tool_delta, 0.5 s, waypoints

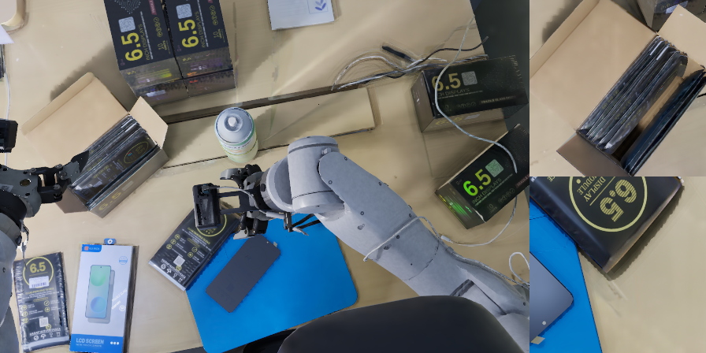R -55 1044 166, -53 85 -6, -13 -1 99, 103. L -310 799 213, 10 56 82, 99 3 -14, 121. Camera 1148, 0 98 21, 100 0 0

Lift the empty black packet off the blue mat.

R560465535528475442499
